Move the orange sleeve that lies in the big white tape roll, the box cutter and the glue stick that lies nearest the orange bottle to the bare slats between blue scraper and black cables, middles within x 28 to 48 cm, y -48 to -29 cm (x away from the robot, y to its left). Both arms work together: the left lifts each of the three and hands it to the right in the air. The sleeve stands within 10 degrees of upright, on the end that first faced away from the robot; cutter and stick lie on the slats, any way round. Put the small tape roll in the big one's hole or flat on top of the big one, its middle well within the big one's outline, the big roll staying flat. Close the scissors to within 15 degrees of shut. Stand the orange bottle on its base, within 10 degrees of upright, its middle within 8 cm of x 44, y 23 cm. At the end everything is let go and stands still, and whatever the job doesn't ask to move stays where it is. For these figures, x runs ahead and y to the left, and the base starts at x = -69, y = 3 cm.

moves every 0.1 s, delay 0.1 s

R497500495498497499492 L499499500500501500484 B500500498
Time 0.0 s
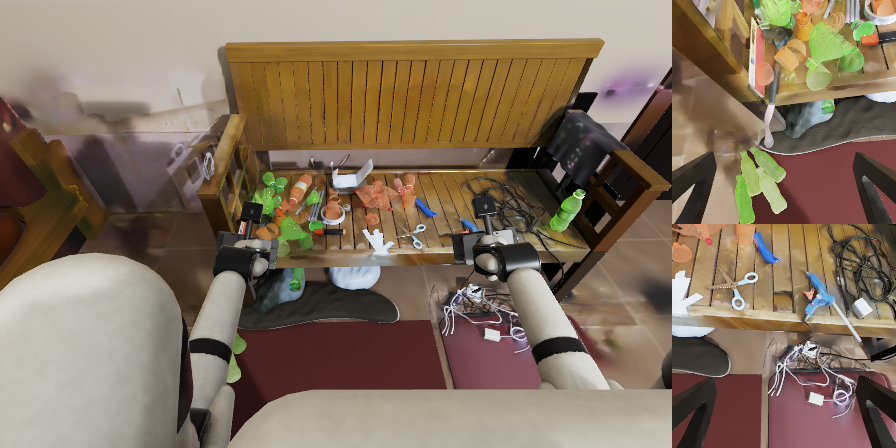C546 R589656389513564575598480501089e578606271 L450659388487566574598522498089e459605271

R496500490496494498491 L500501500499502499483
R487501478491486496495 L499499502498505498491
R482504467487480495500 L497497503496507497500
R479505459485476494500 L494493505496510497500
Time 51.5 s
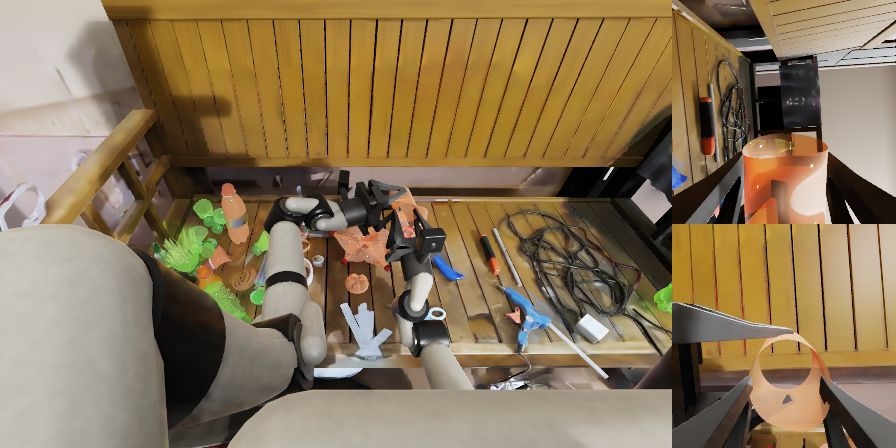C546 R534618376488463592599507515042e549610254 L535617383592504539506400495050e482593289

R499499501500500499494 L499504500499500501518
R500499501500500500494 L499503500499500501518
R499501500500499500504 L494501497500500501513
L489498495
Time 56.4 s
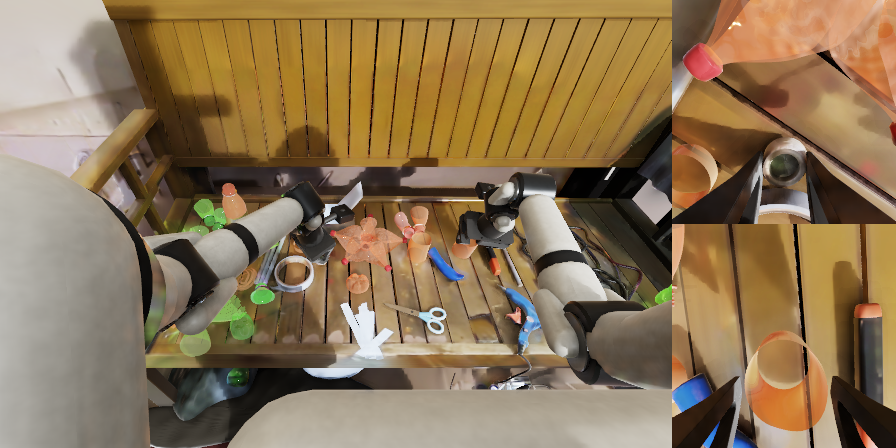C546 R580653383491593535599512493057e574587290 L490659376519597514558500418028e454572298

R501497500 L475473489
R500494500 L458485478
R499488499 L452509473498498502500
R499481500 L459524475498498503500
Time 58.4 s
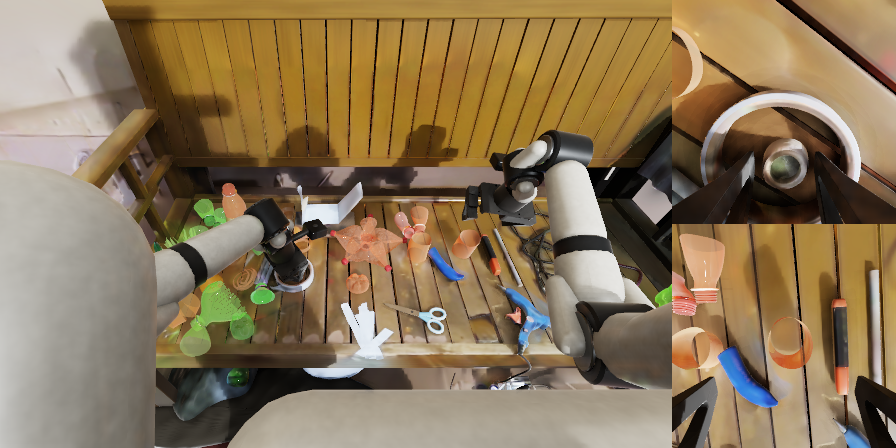C546 R581631381492593535599512493088e576587290 L474662366518598513558500419039e440572290

L499493500
L499483500
L499475500
L496466499500499501540
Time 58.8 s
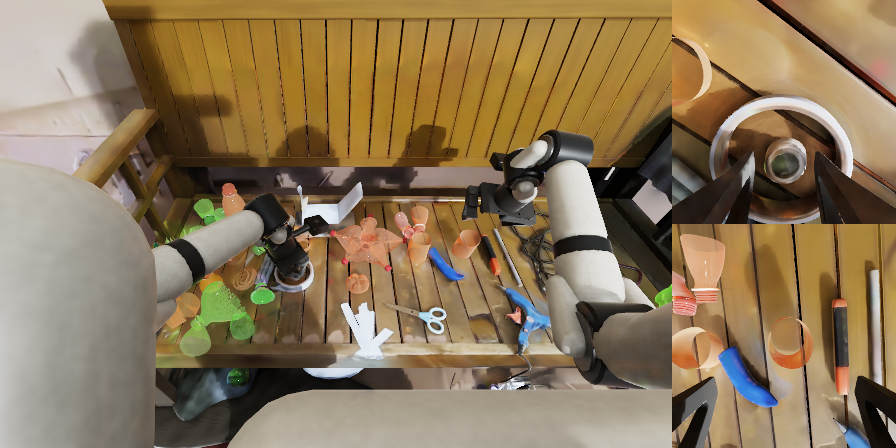C546 R581631381491593535599512493088e576587290 L475658367519597514558500418039e439571290

L495460498499499501540
L495461498500500500536
L493464498500500500516
L493476496499499501506
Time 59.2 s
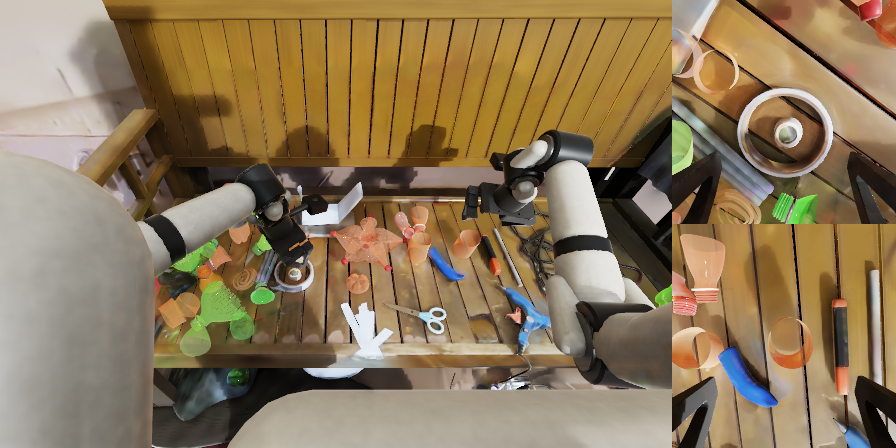C546 R581631381491593535599512493088e576587290 L475642367519597514558501418085e434564290

L494486496
L498493497
L498498497
L498500497
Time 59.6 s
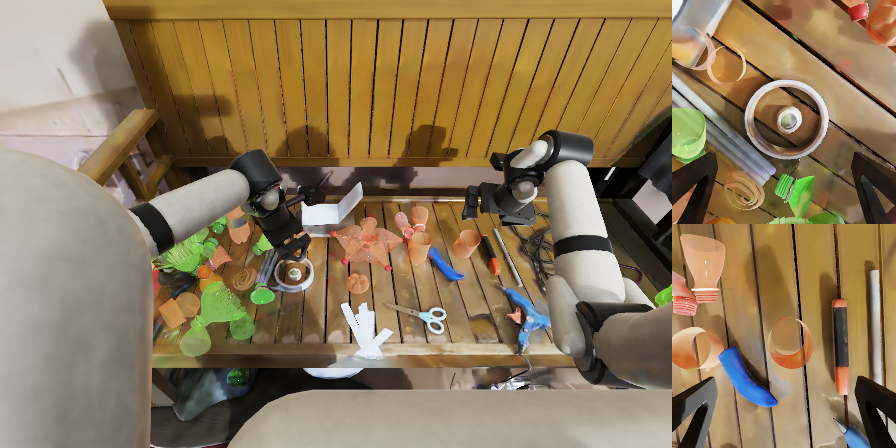C546 R581631381491593535599512493088e576587290 L474637367518597514558501419087e432561290

L498500497
L498500497
L498500497
L499500498
hold
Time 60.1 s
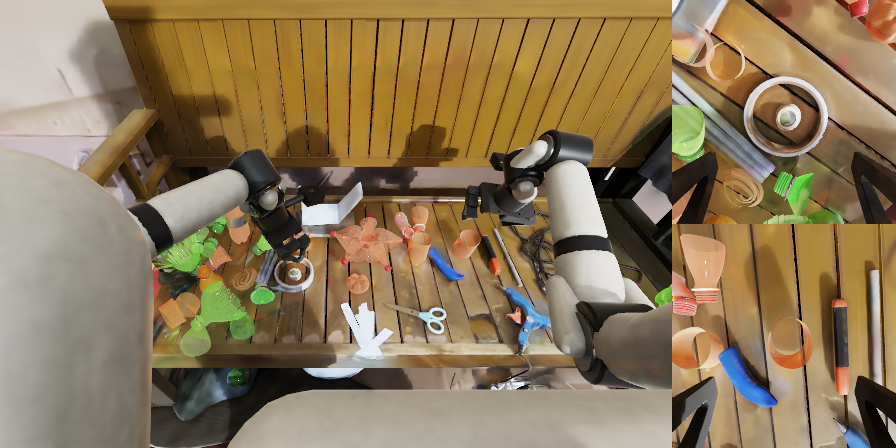C546 R581631381491593535599512493088e576587290 L474637366518597514558501419087e431561290

hold
hold
hold
hold
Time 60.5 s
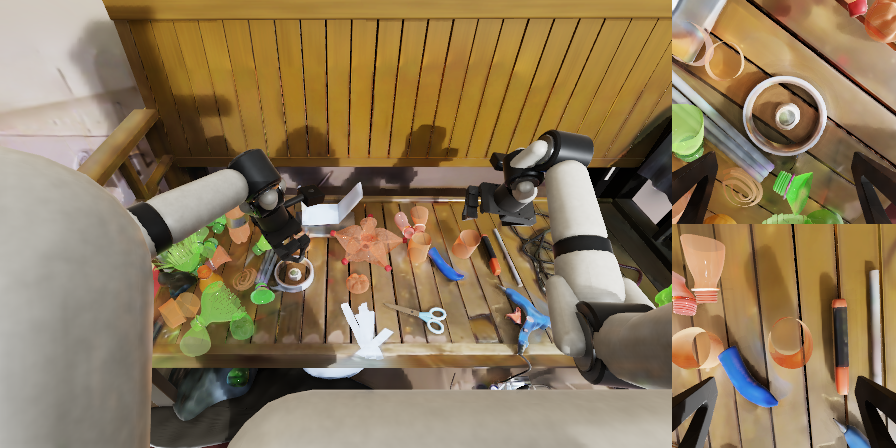C546 R581631381491593535599512493088e576587290 L474637366518597514558501419087e431561290

hold
hold
hold
hold
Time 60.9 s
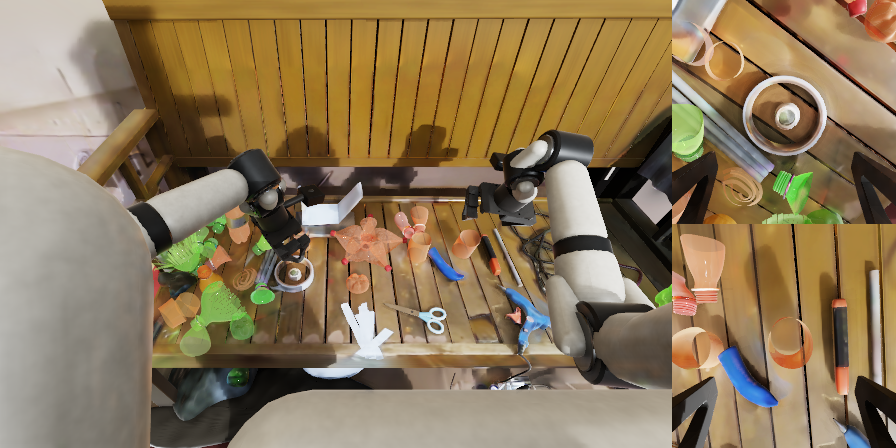C546 R581631381491593535599512493088e576587290 L474637366518597514558501419087e431561290

hold
hold
hold
hold
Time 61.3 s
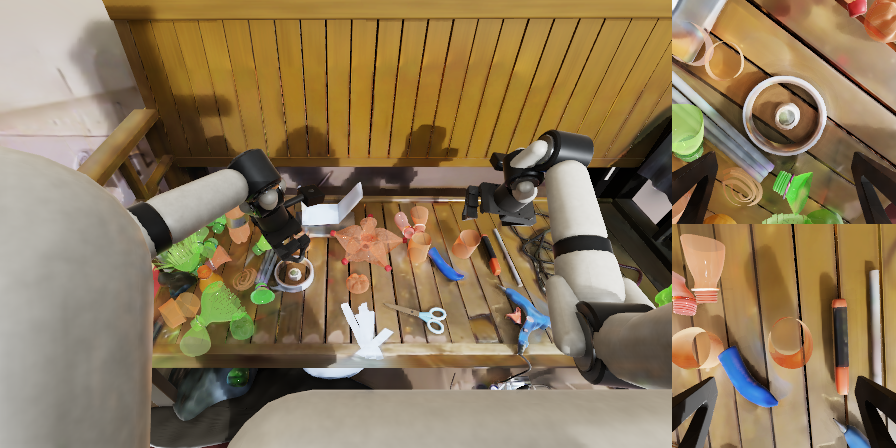C546 R581631381491593535599512493088e576587290 L474637366518597514558501419087e431561290

done
